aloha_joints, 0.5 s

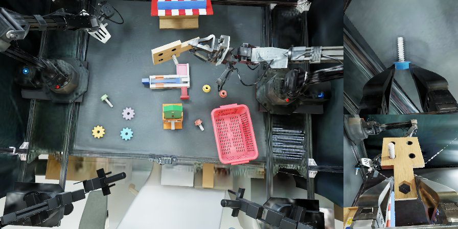R joints -10 -24 54 -12 -35 -80, 46 -61 318, 5 100 6, -2 -6 100, 38. L joints 48 -7 57 37 32 -32, 240 349 25, 38 8 -92, -59 -75 -31, 25. Camera -311 -21 1048, 18 1 -98, 6 -100 0
[0.844, -0.121, 0.988, 0.645, 0.552, -0.558, 0.43, -0.179, -0.418, 0.934, -0.209, -0.606, -1.401, 0.64]

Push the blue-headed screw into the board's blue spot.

[0.761, -0.236, 0.951, 0.605, 0.694, -0.490, 0.20, -0.175, -0.406, 0.932, -0.212, -0.611, -1.399, 0.35]
